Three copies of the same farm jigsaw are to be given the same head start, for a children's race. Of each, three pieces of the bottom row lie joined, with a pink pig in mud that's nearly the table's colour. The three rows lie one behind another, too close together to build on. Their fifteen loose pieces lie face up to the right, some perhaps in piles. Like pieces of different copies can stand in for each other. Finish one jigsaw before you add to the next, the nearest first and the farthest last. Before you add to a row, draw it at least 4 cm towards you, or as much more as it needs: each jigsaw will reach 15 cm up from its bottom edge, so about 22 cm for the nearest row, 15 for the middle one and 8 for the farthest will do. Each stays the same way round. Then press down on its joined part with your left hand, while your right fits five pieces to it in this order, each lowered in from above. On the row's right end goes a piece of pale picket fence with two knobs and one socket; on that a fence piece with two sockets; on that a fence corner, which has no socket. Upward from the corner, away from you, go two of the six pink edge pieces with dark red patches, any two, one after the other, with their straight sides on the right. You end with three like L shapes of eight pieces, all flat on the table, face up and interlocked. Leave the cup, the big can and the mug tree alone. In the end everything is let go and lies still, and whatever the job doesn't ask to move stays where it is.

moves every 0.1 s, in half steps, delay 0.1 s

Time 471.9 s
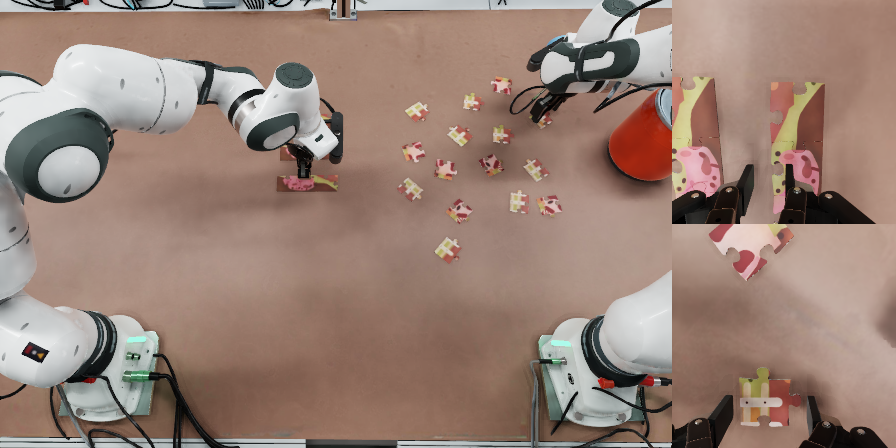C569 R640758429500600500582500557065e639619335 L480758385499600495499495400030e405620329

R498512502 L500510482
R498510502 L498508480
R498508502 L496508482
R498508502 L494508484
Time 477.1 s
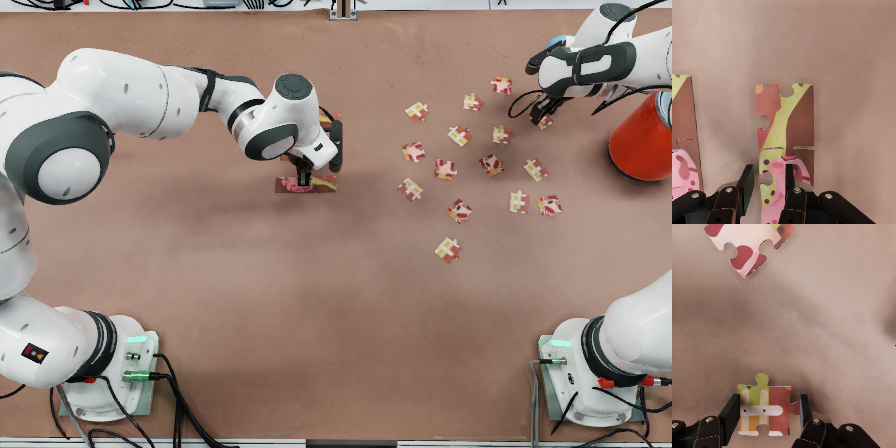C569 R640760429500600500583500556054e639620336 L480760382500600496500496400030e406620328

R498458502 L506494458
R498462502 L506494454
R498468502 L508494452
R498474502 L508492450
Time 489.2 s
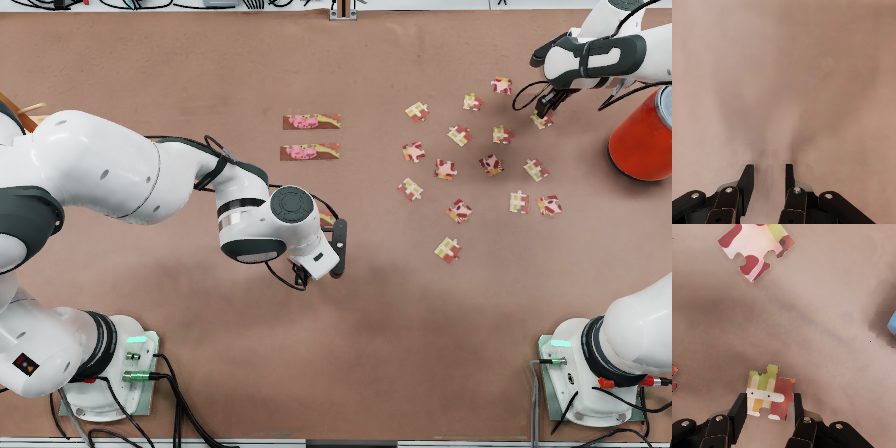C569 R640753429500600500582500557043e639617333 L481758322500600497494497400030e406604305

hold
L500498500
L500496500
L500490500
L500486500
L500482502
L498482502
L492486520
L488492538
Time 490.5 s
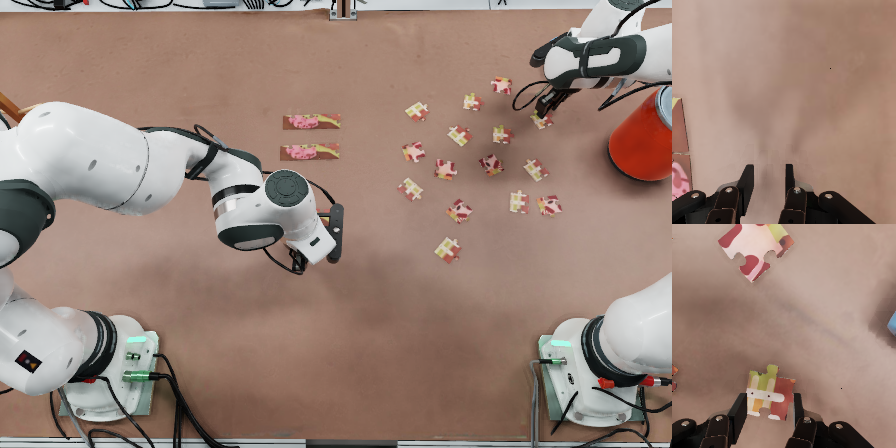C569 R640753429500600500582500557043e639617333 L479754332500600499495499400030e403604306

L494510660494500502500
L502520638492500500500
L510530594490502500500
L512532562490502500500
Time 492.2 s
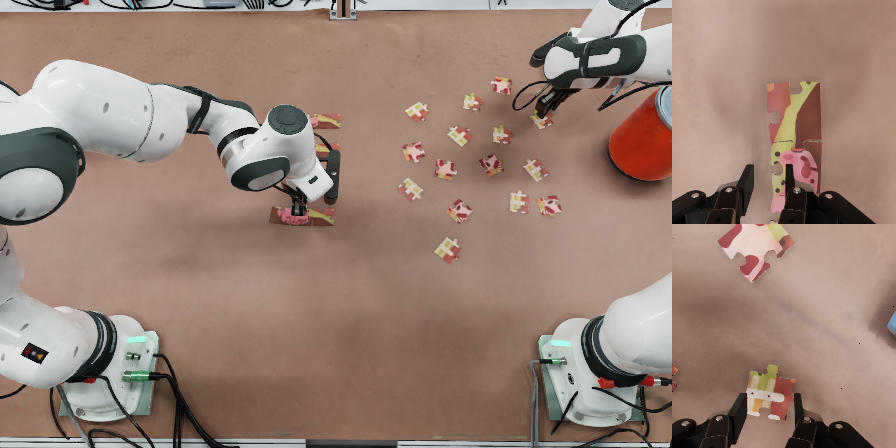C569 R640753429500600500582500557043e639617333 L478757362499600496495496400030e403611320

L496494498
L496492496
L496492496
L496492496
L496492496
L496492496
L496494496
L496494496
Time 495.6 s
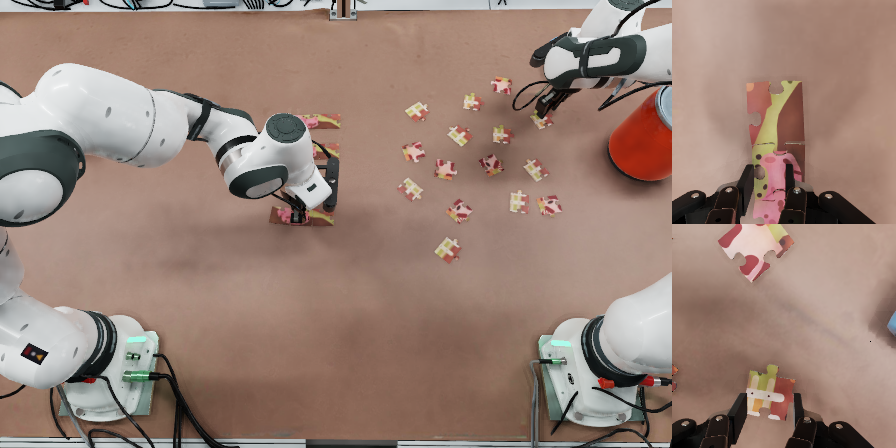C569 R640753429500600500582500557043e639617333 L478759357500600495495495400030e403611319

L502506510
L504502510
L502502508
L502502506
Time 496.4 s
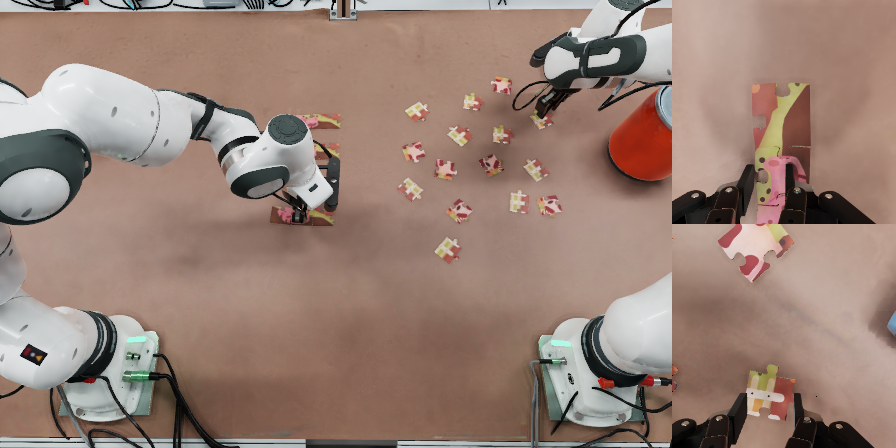C569 R640753429500600500582500557043e639617333 L478760359500600496495496400030e404612320

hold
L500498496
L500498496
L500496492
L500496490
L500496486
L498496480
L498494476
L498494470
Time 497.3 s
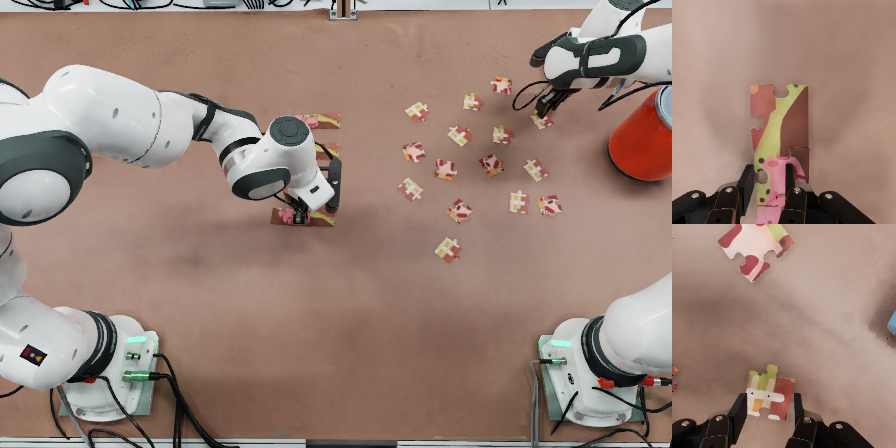C569 R640753429500600500582500557043e639617333 L479760358500600496495496400030e405612320

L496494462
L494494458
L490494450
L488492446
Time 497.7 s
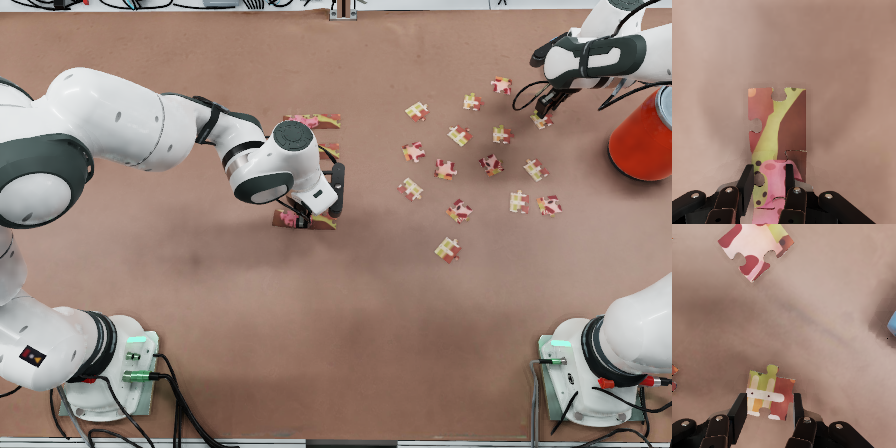C569 R640753429500600500582500557043e639617333 L481760355500600496495496400030e406612319

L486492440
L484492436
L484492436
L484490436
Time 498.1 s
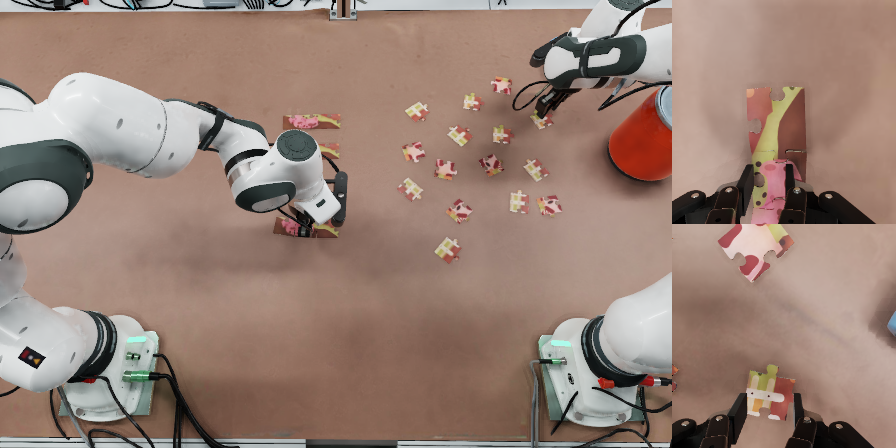C569 R640753429500600500582500557043e639617333 L482760349499600495495495400030e406611317

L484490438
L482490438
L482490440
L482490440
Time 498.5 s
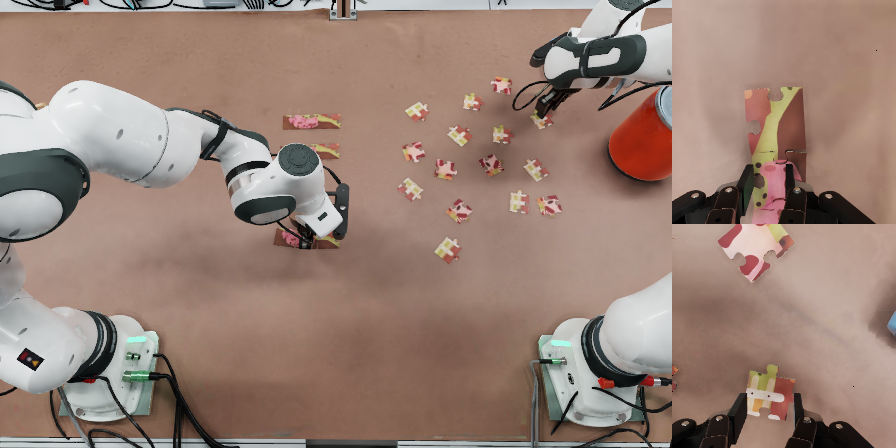C569 R640753429500600500582500557043e639617333 L482760342499600495495495400030e407610315

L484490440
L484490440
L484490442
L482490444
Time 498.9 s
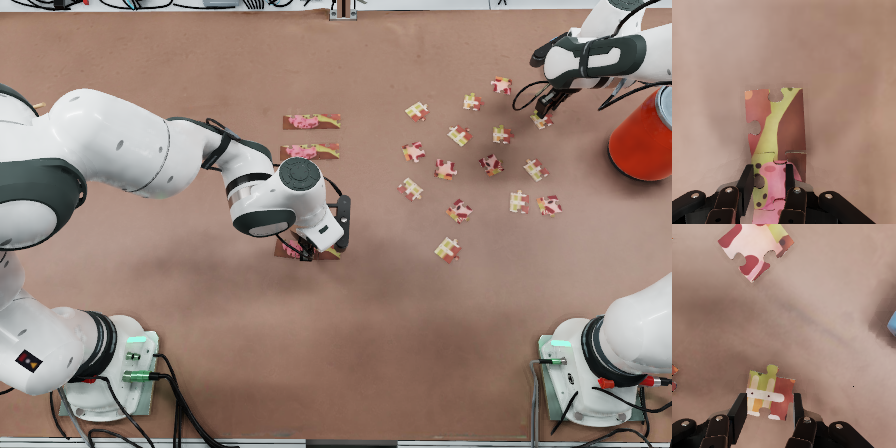C569 R640753429500600500582500557043e639617333 L483760335499600495495495400030e408609312

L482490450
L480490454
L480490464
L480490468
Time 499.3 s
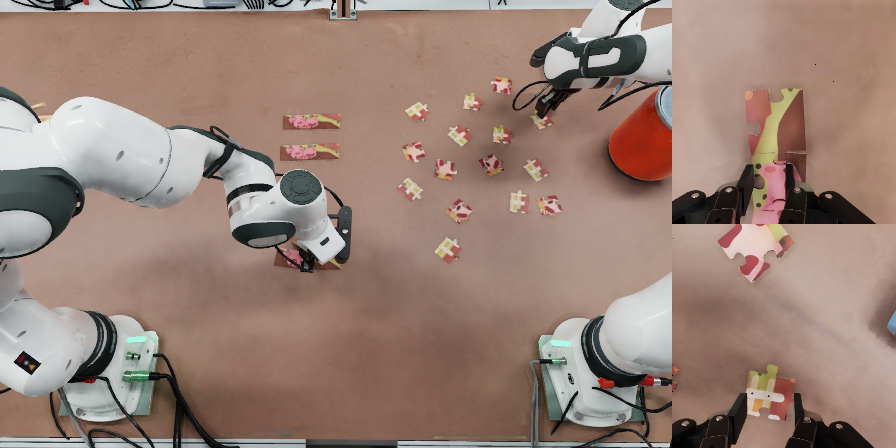C569 R640753429500600500582500557043e639617333 L484760329499600495495495400030e408608310

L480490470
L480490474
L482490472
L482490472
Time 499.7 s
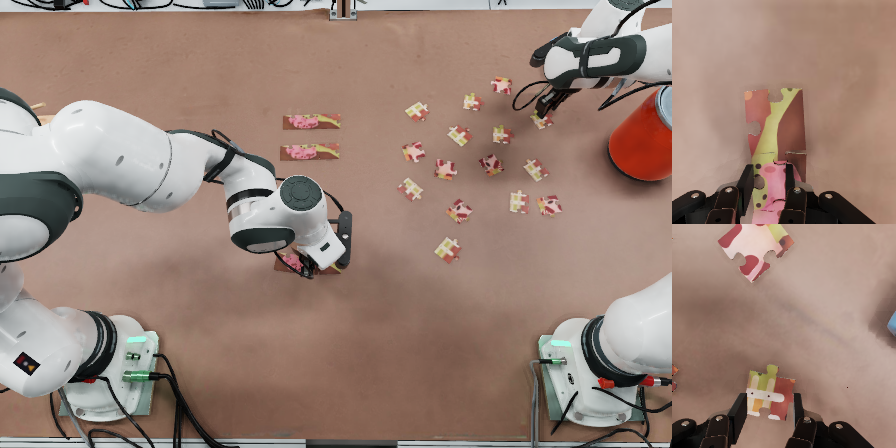C569 R640753429500600500582500557043e639617333 L484760326499600495495495400030e408608309

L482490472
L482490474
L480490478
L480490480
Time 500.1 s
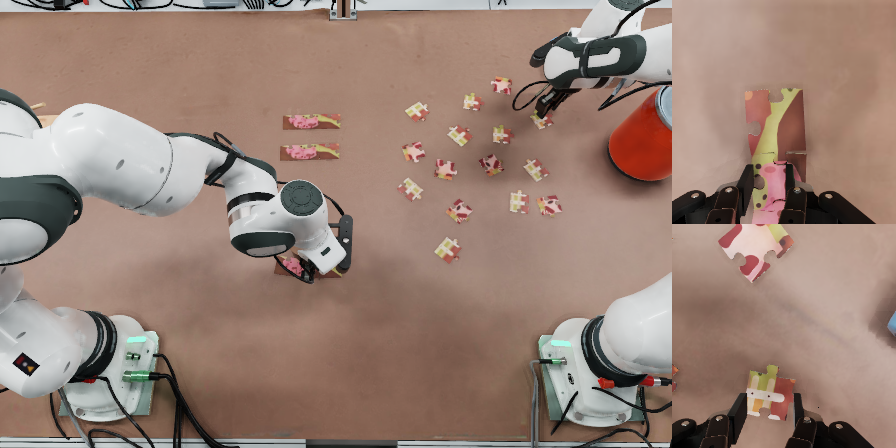C569 R640753429500600500582500557043e639617333 L484760324499600495495495400030e409607309

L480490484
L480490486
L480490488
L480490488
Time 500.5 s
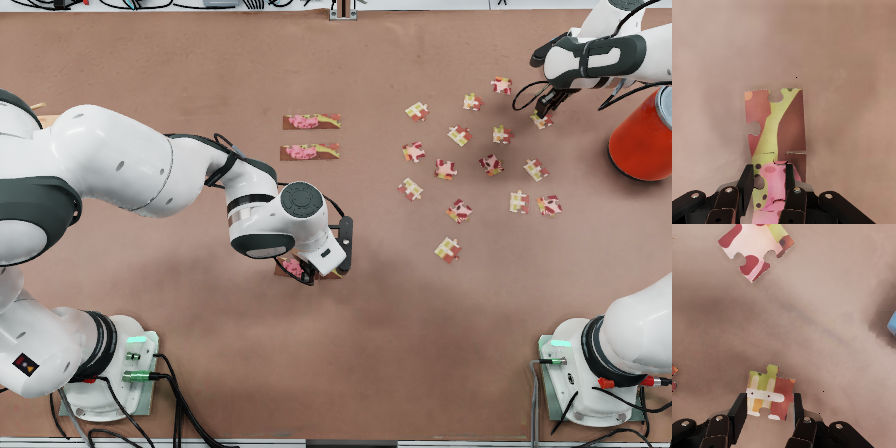C569 R640753429500600500582500557043e639617333 L484760323499600495495495400030e409607308

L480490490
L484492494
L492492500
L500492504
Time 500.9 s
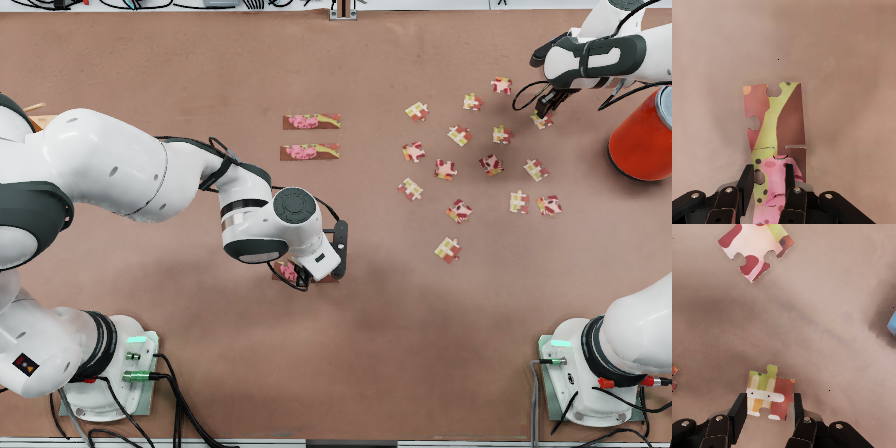C569 R640753429500600500582500557043e639617333 L481760321499600495495495400030e408606307

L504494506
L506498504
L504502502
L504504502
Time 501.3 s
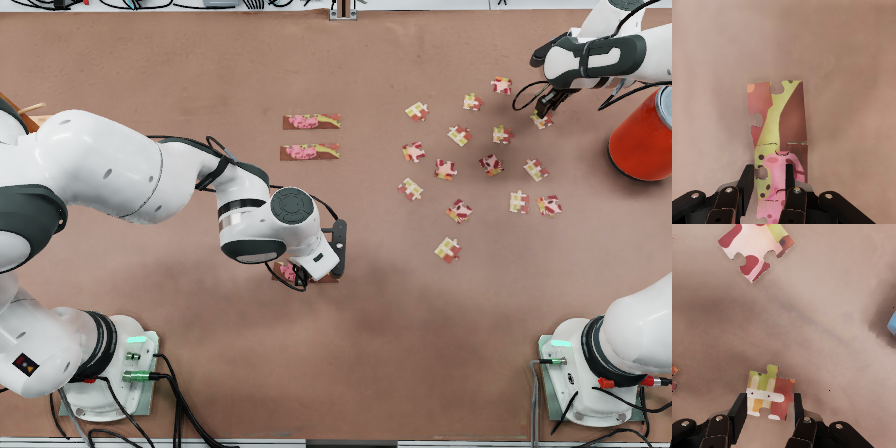C569 R640753429500600500582500557043e639617333 L481759322499600497495497400030e407605306

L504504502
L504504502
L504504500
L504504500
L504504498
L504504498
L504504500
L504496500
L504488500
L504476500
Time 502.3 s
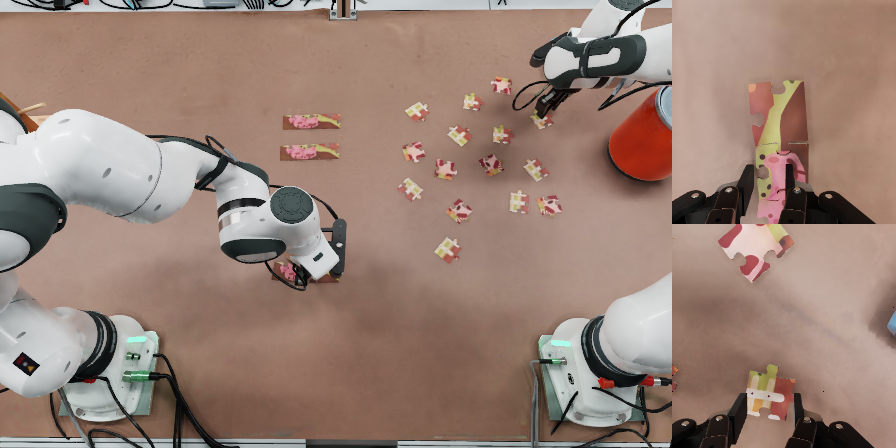C569 R640753429500600500582500557043e639617333 L481758322500600496495496400030e406605306

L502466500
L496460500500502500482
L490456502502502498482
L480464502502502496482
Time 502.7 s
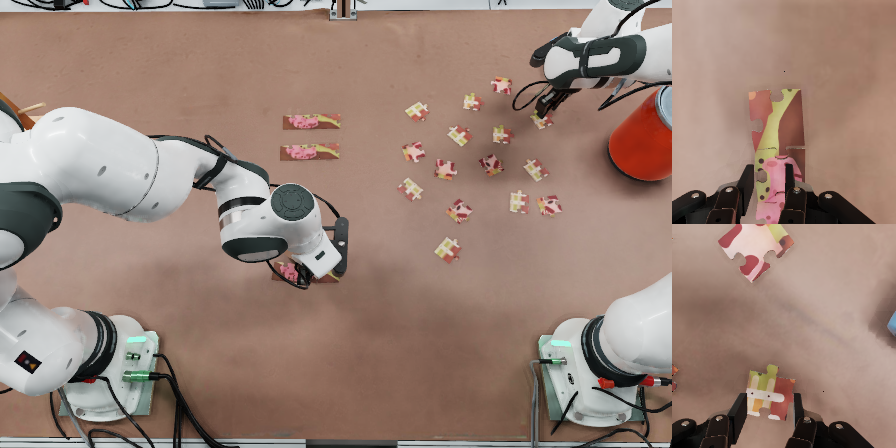C569 R640753429500600500582500557043e639617333 L483756321501600495496495400023e405604306

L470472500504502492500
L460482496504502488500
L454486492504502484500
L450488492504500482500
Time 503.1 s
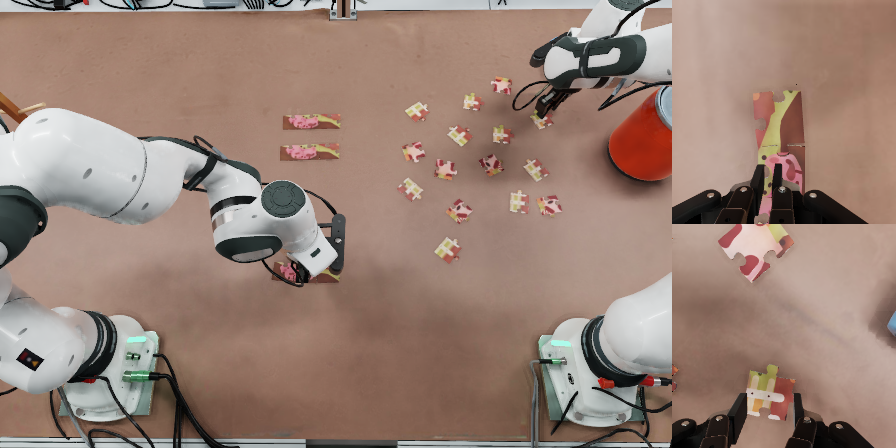C569 R640753429500600500582500557043e639617333 L483754322506600495496496400012e403602304

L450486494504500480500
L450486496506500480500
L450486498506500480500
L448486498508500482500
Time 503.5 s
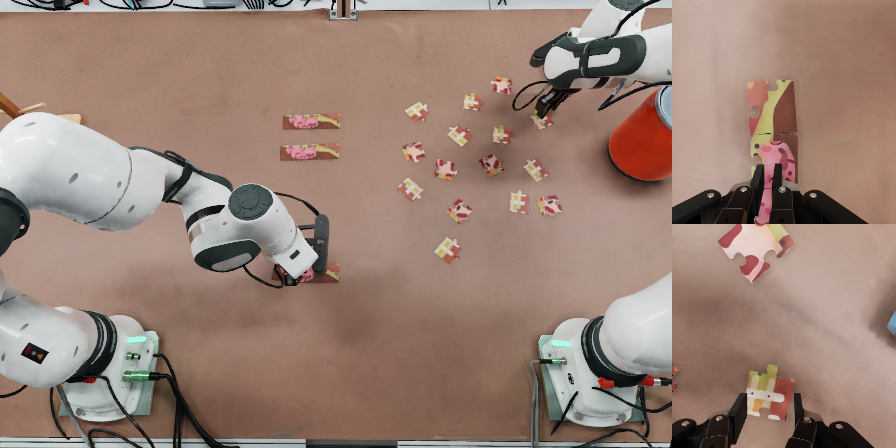C569 R640753429500600500582500557043e639617333 L479754320517598495496495400012e399601303

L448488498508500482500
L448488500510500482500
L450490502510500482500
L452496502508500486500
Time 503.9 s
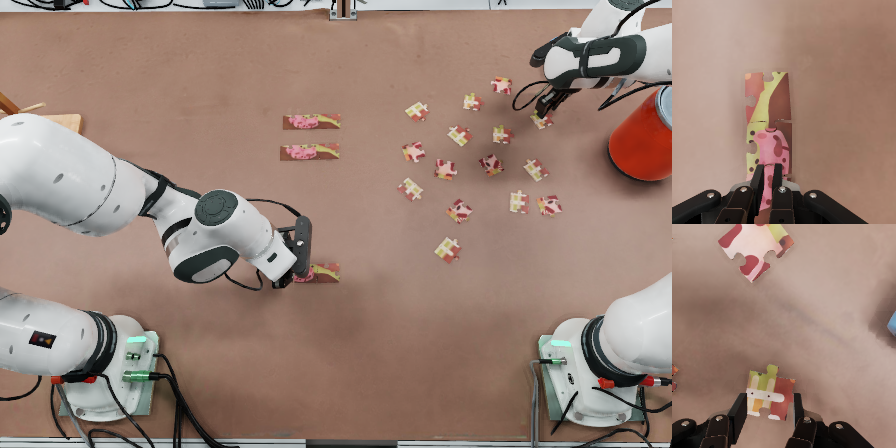C569 R640753429500600500582500557043e639617333 L475752319529596496497496400012e395600304

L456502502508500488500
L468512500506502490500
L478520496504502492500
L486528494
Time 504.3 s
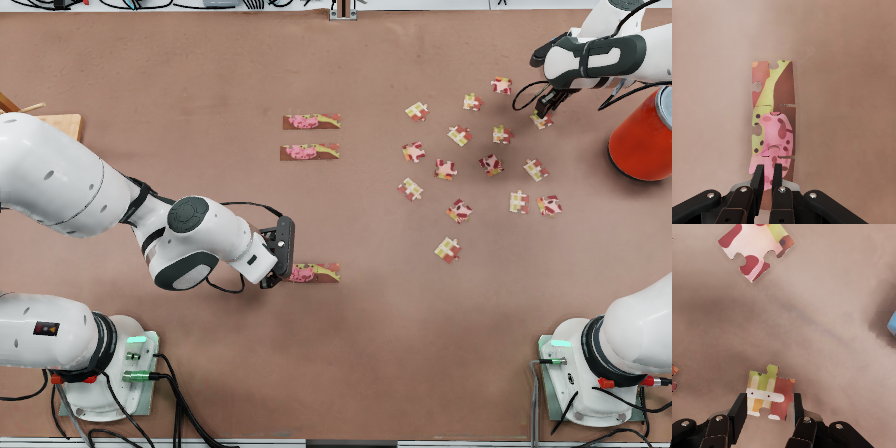C569 R640753429500600500582500557043e639617333 L470752319535594499498500400012e392599306

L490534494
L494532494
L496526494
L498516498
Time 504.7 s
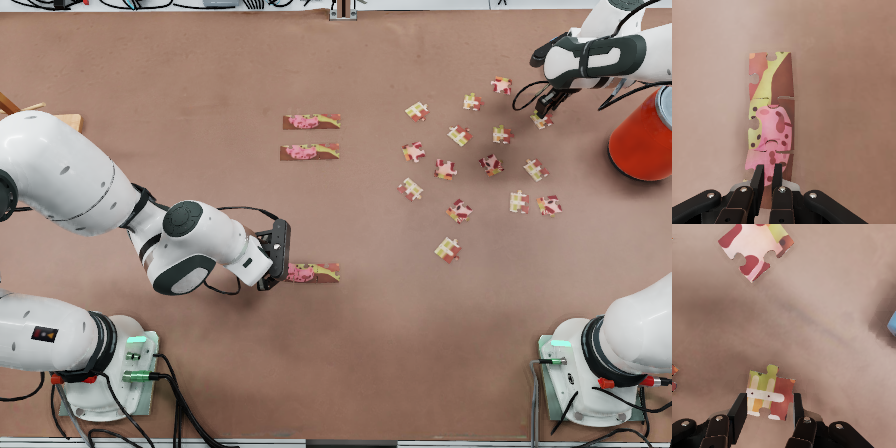C569 R640753429500600500582500557043e639617333 L469756319537593499498499400012e393602309

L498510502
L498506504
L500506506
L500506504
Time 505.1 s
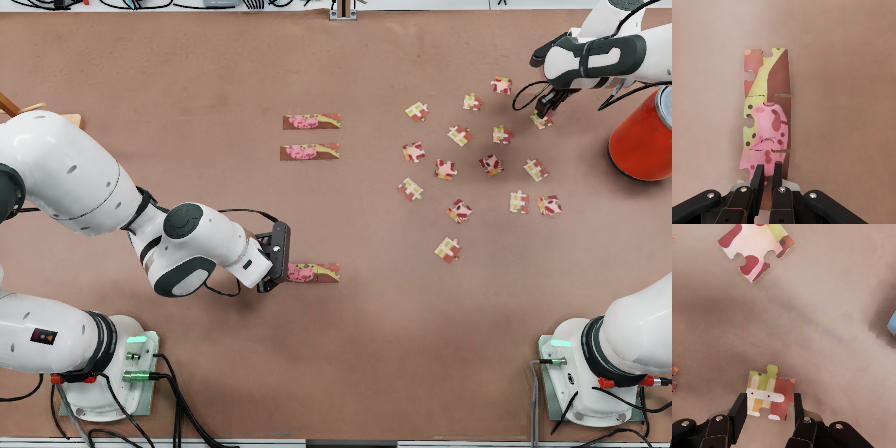C569 R640753429500600500582500557043e639617333 L469757318537593498498499400012e395602310

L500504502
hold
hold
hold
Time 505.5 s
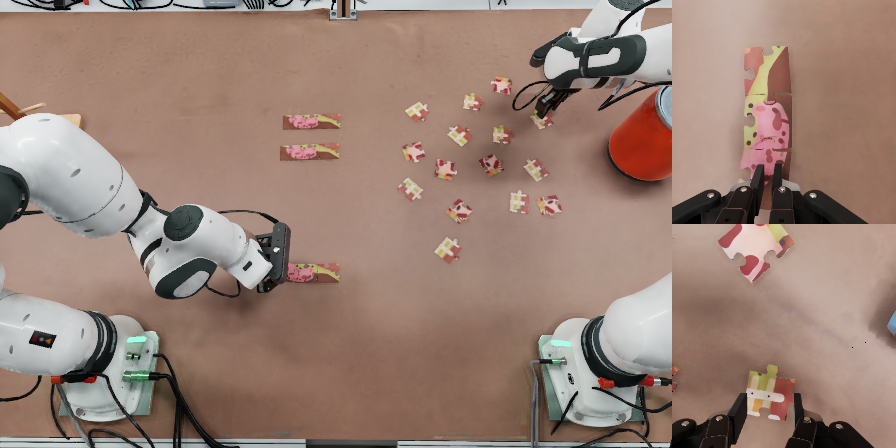C569 R640753429500600500582500557043e639617333 L468757318536593499497500400012e396603310

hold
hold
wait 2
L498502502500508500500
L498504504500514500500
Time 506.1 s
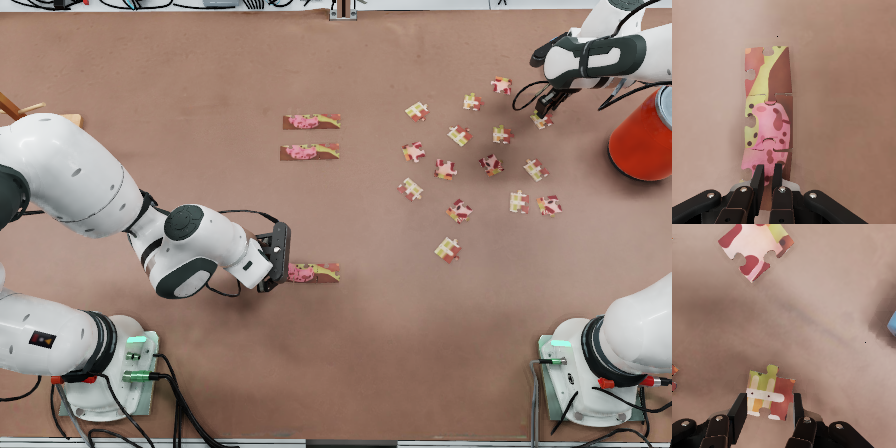C569 R640753429500600500582500557043e639617333 L469757319536593499496501400012e396603310

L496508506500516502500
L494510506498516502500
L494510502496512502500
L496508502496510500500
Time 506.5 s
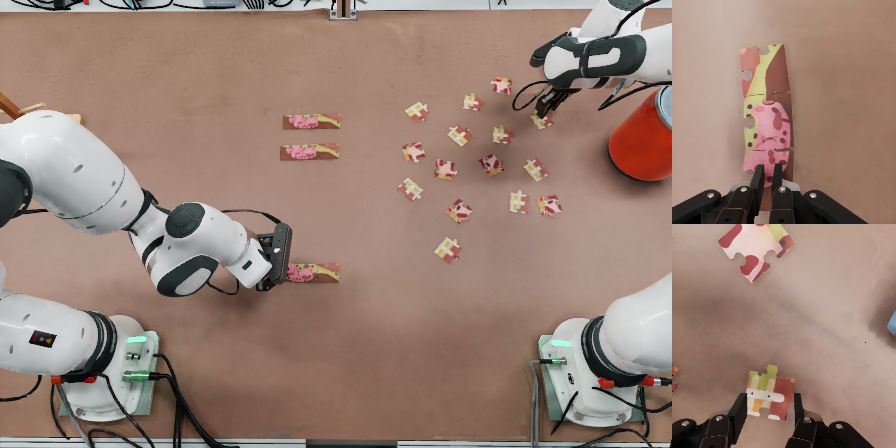C569 R640753429500600500582500557043e639617333 L469758319536593498490502400012e396603312

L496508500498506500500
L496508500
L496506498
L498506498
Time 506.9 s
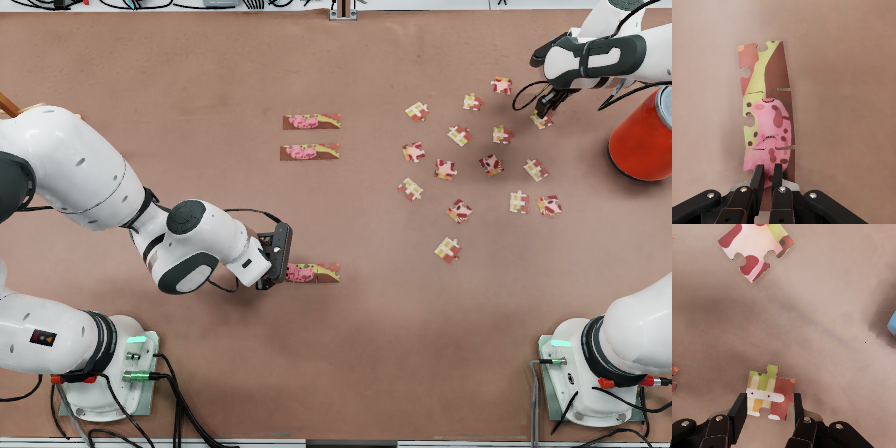C569 R640753429500600500582500557043e639617333 L468759320536593497489501401012e395604314

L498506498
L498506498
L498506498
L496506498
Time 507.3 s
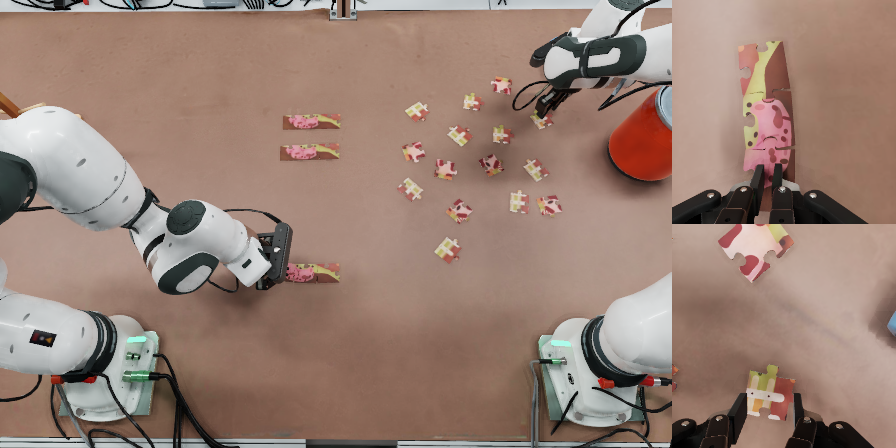C569 R640753429500600500582500557043e639617333 L468759320536593497489501401012e395604314

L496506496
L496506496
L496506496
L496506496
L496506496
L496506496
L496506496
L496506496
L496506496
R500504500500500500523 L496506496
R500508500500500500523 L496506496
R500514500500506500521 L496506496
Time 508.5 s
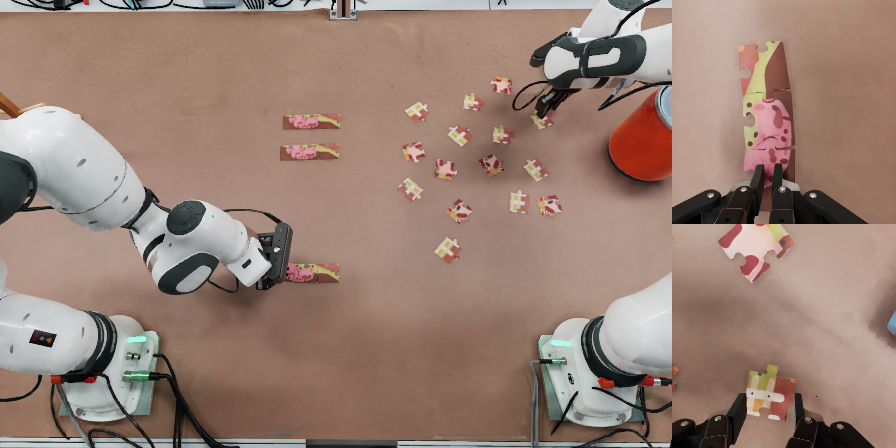C569 R640753429500600500582500557051e639617333 L468759320536593497489501401012e395604314

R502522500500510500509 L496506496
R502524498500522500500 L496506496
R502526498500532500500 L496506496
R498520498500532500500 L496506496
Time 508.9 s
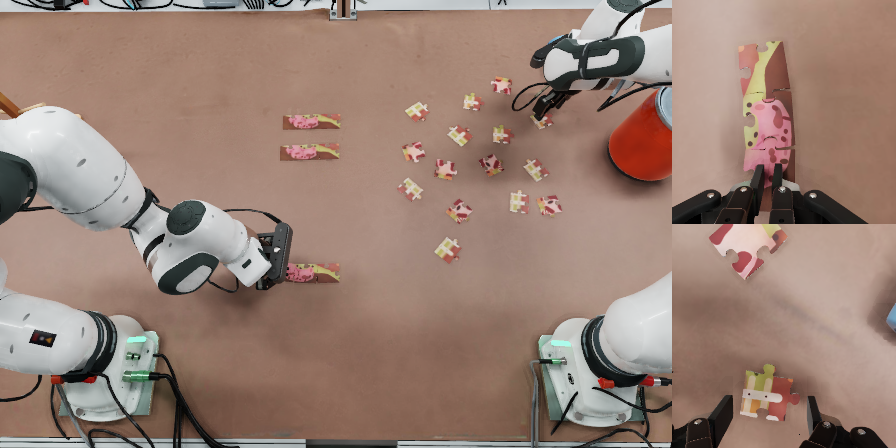C569 R641755429500600500585500553066e639617334 L468759320536593497489501401012e395604314

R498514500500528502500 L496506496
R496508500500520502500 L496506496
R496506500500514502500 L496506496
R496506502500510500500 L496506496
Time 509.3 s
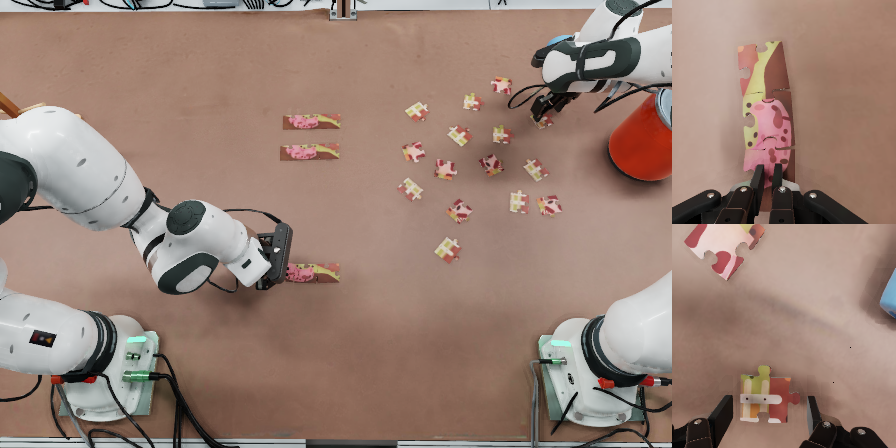C569 R641757428500600500590500543066e638618334 L468759320536593497488502401012e396604314

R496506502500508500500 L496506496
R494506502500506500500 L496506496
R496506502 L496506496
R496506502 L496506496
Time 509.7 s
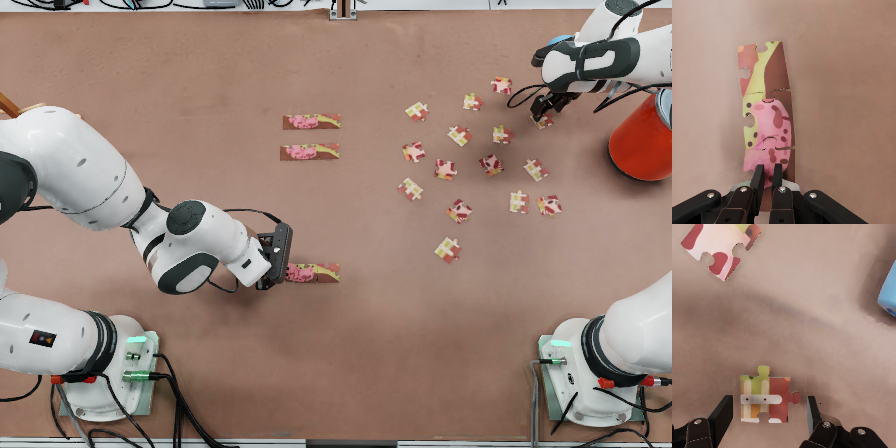C569 R641757428501600500591500542066e638618335 L468759320536593497488502401012e396604314

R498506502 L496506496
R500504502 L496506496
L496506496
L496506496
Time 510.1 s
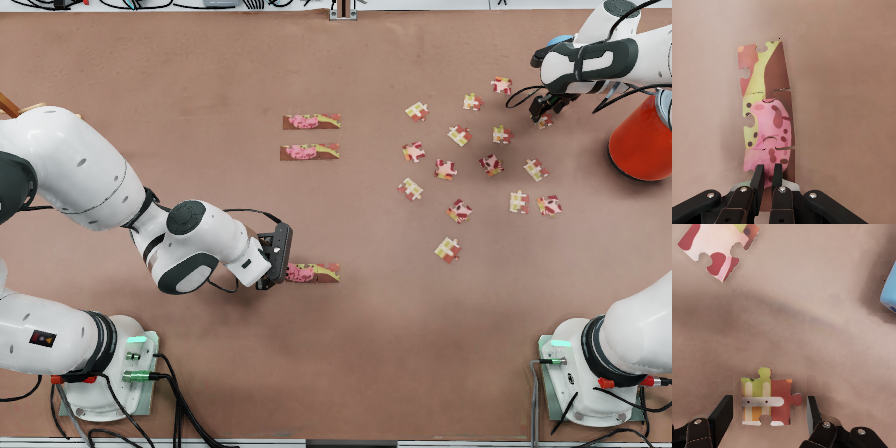C569 R641757428500600500592500540066e638619335 L468759320536593497488502401012e396604314

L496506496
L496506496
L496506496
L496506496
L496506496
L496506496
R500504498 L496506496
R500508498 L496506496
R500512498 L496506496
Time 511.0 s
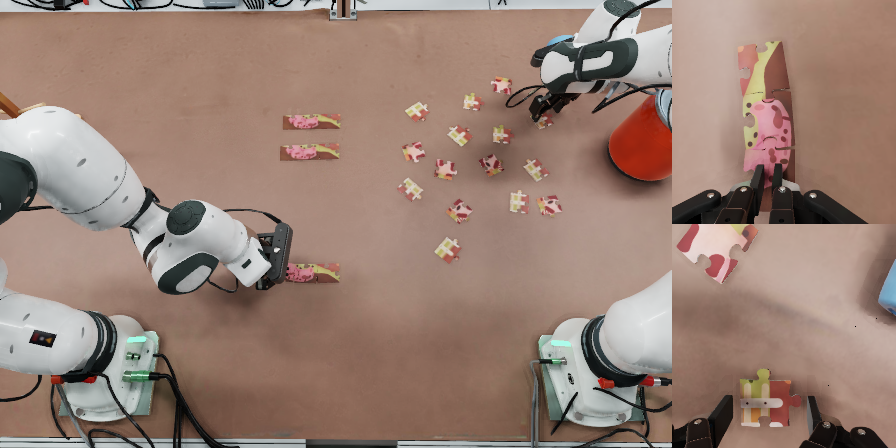C569 R641758429500600500592500540066e638619335 L468759320536593497488502401012e396604314

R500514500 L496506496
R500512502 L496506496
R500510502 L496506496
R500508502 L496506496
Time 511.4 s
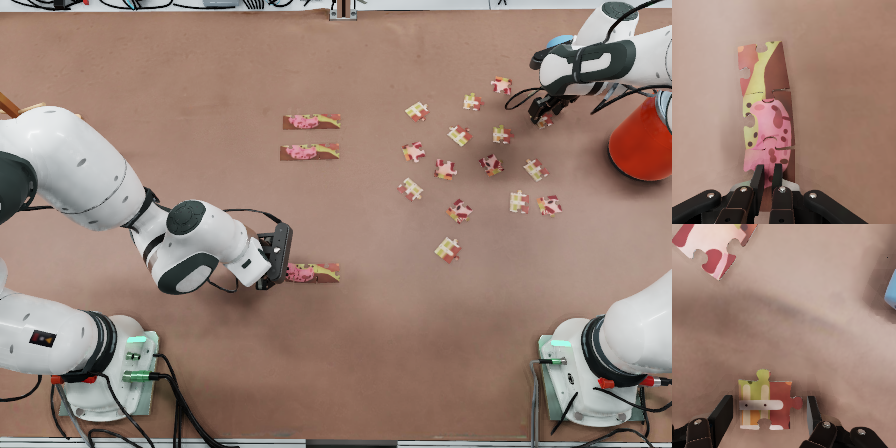C569 R641759428500600499592500540066e638620336 L468759320536593497488502401012e396604314

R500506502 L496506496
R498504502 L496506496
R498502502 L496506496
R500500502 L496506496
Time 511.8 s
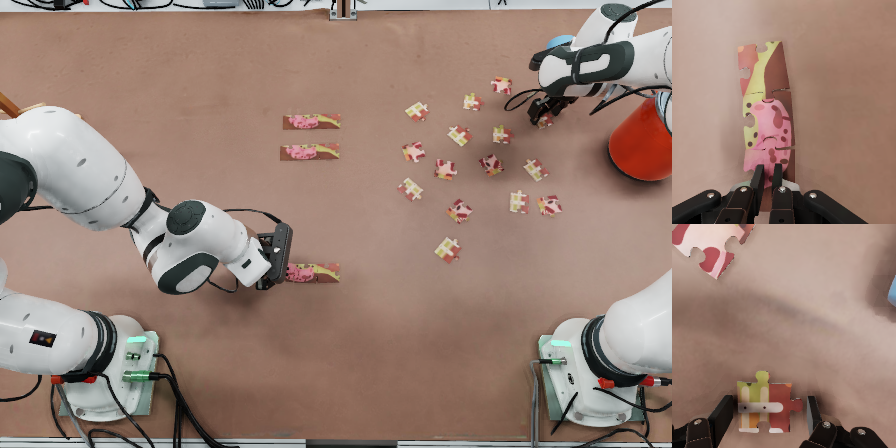C569 R641760428500600500592500540066e638620336 L468759320536593497488502401012e396604314

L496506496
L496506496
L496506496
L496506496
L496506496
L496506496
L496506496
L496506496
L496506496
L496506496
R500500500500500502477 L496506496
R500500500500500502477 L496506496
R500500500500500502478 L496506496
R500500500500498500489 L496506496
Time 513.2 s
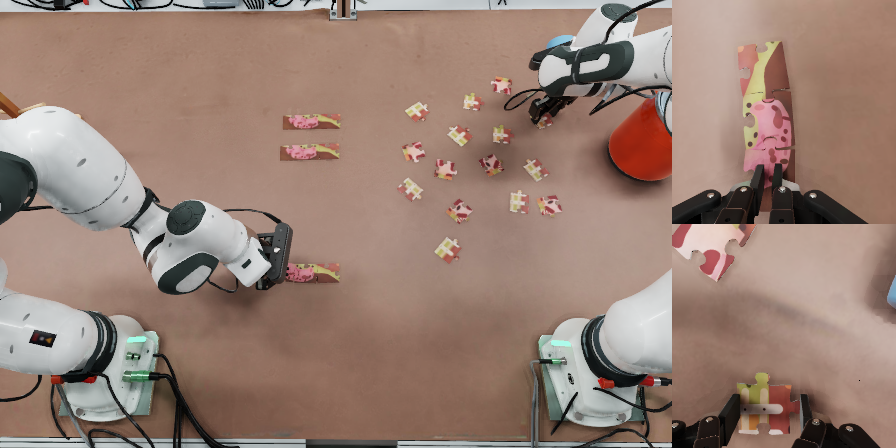C569 R641760428500600500592500540054e638620336 L468759320536593497488502401012e396604314

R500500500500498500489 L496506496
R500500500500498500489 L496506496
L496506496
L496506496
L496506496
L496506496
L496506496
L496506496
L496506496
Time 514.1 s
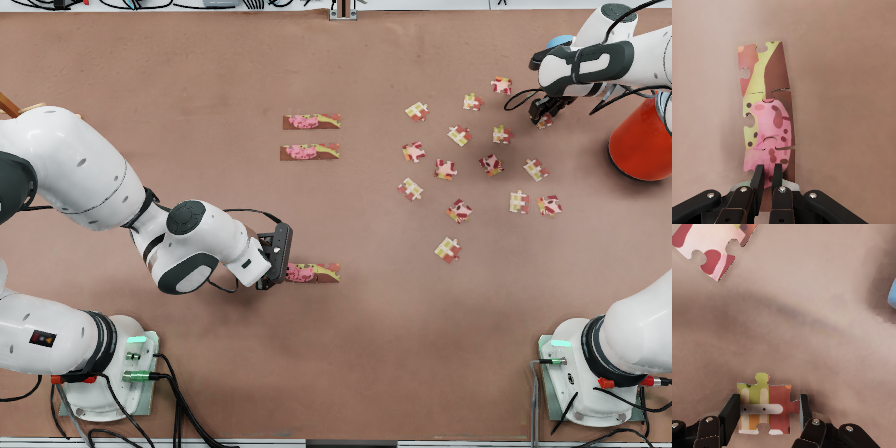C569 R641760428500600500592500540054e638620336 L468759320536593497488502401012e396604314

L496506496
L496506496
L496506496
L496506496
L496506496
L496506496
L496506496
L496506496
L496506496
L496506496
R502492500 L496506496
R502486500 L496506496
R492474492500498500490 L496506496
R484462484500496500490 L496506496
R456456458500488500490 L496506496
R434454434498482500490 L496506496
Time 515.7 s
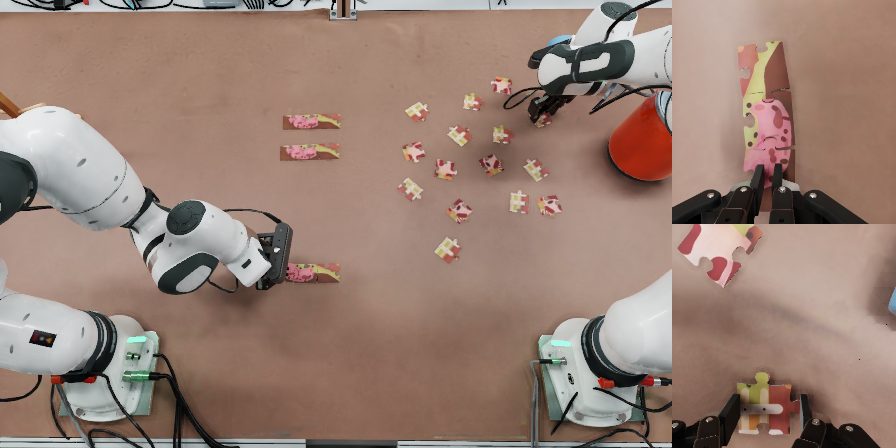C569 R639759429499600501591500541054e637619335 L468759320536593497488502401012e396604314

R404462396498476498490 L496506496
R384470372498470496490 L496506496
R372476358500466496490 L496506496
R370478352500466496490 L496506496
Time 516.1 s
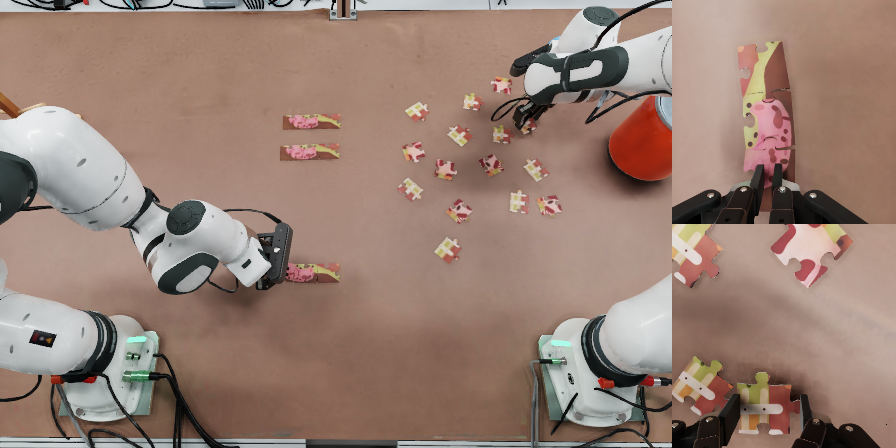C569 R624756420498600500585502552054e634614330 L468759320536593497488502401012e396604314

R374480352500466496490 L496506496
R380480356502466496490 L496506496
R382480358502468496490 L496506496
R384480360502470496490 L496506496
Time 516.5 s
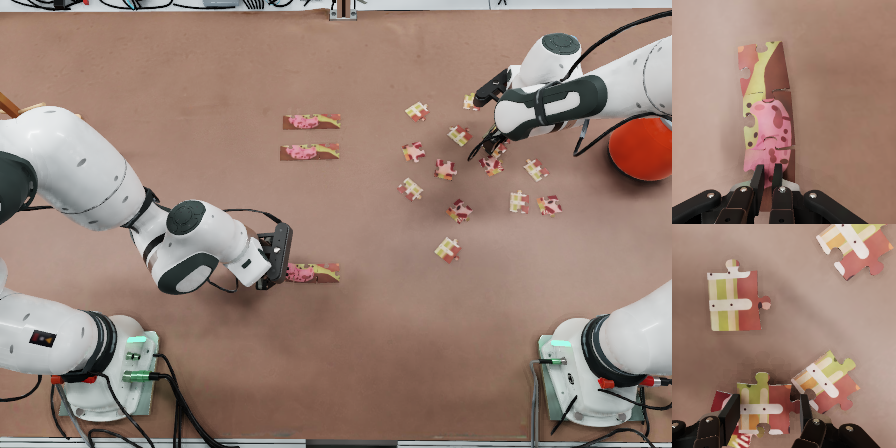C569 R601756402498600499573503568054e628608322 L468759320536593497488502401012e396604314

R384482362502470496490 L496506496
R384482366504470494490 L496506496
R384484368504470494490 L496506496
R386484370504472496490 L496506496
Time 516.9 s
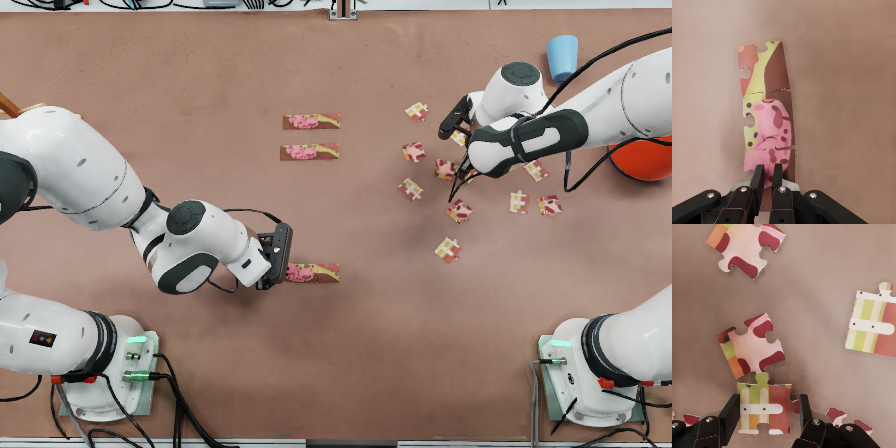C569 R580755384498600498559503581054e622605316 L468759320536593497488502401012e396604314

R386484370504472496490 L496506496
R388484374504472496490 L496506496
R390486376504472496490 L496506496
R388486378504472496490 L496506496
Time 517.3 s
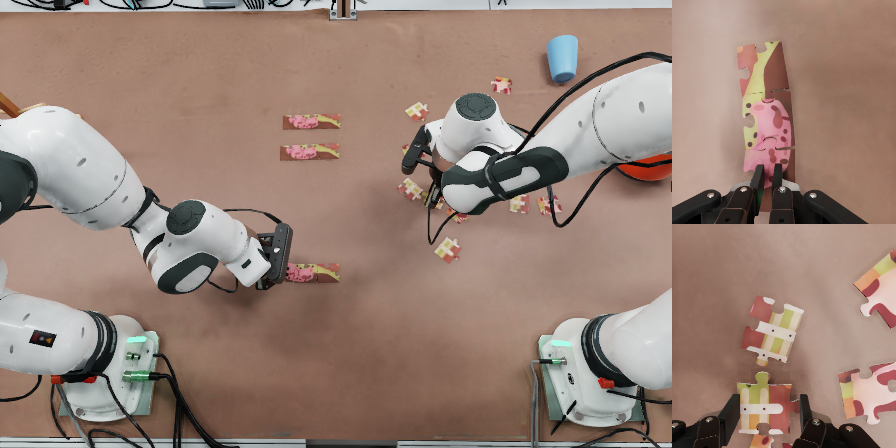C569 R558755366498600498544503590054e615603311 L468759320536593497487502401012e395604314

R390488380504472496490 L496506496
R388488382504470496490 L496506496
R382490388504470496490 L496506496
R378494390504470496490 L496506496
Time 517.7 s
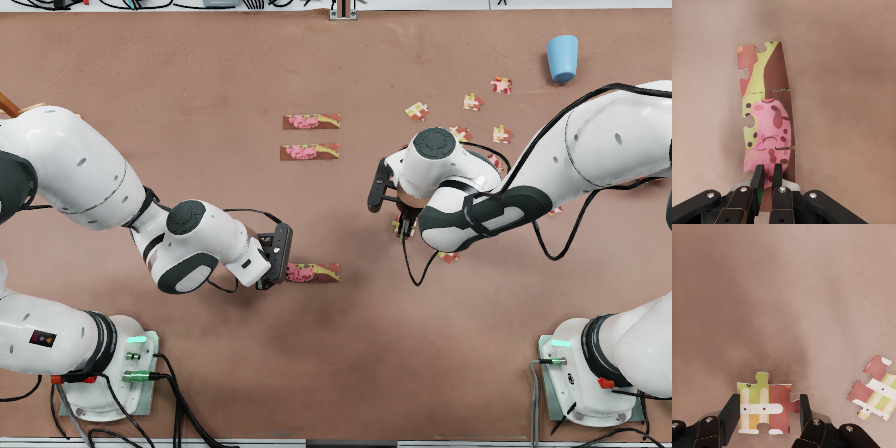C569 R539753347498600499526502596054e609603306 L468759320536593497487502401012e395604314

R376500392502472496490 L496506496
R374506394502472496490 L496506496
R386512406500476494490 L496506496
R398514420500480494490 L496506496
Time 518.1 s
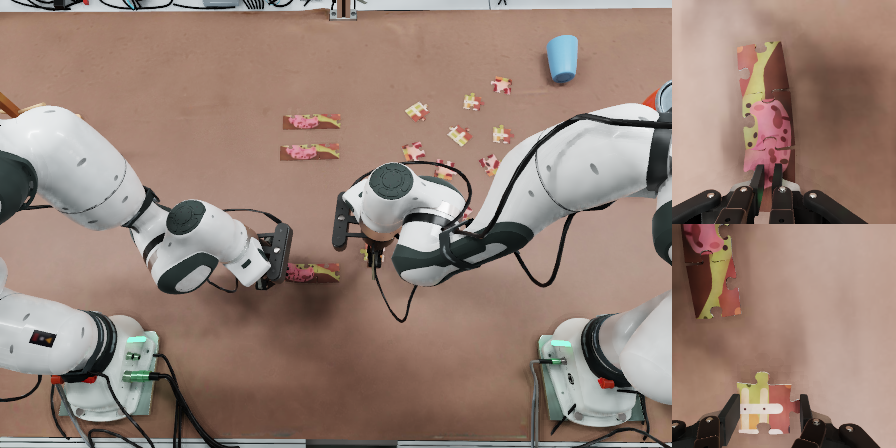C569 R519752330497600500508501600054e602605304 L468759320536593497487502401012e395604314

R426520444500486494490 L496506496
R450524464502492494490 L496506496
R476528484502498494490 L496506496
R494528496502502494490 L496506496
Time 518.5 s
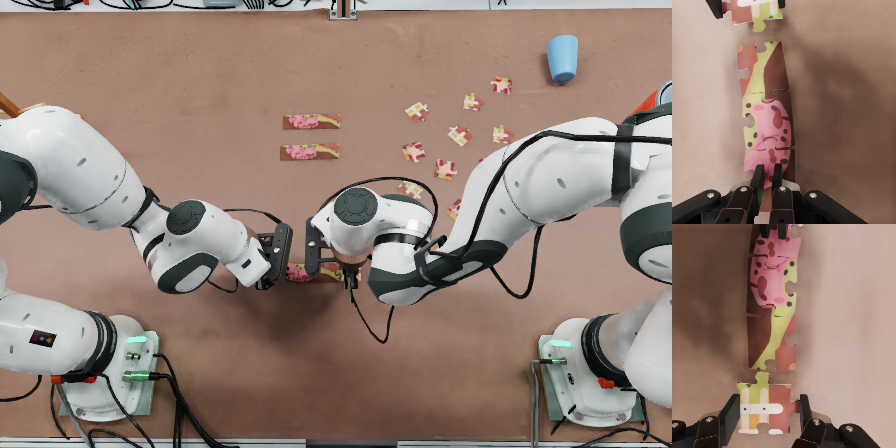C569 R506754320497600499498501600054e595610304 L468759320536593497487502401012e395604314

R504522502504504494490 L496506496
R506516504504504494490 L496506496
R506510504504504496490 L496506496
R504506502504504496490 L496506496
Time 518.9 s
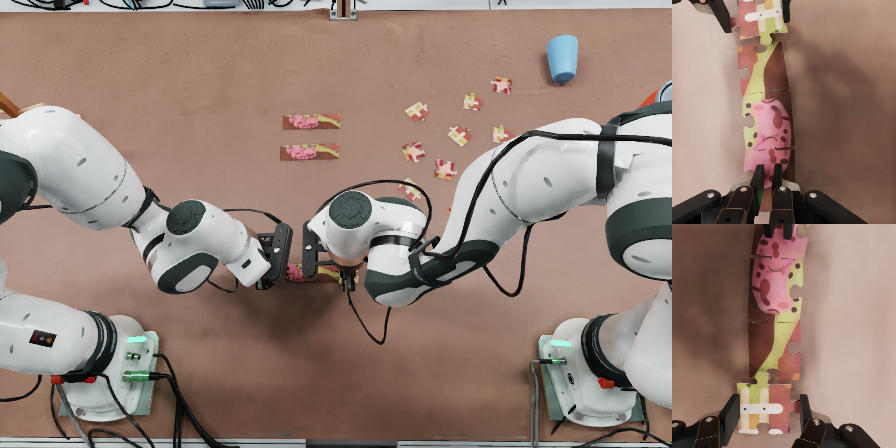C569 R505756319498600498497502600054e593612306 L468759320536593497487502401012e395604314

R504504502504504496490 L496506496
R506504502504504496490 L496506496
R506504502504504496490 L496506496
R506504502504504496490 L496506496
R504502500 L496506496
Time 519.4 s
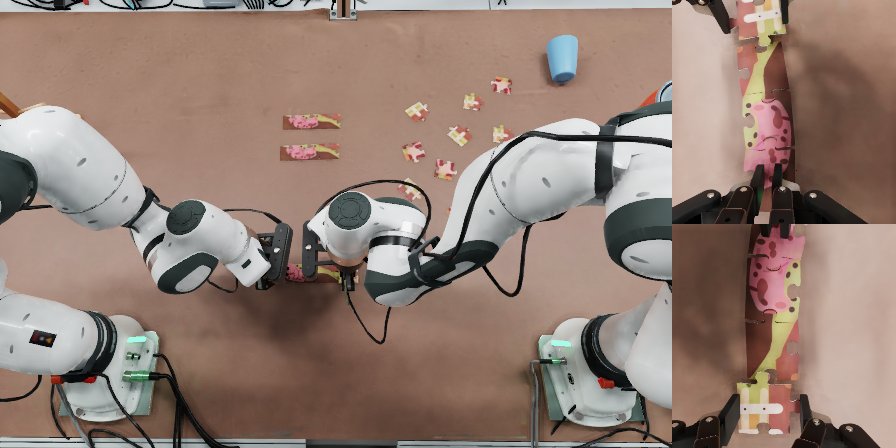C569 R506757320499600499498501600054e593612306 L468759320536593497487502401012e395604314

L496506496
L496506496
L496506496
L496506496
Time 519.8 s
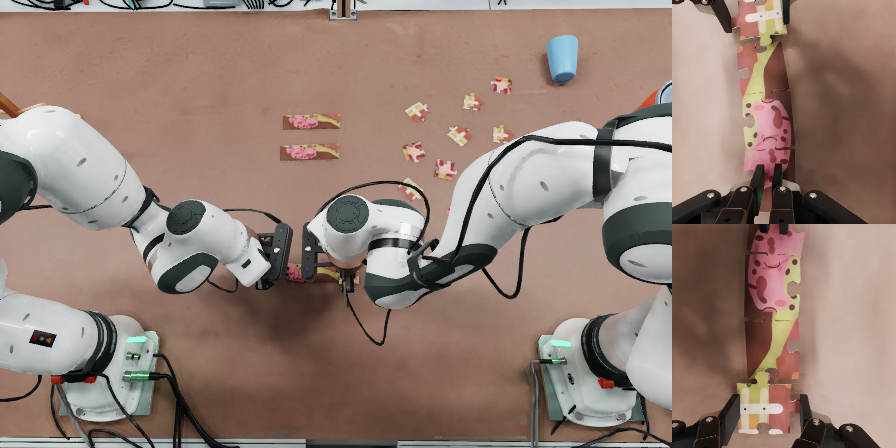C569 R506757320500600500499500600054e592612305 L468759320536593497487502401012e395604314

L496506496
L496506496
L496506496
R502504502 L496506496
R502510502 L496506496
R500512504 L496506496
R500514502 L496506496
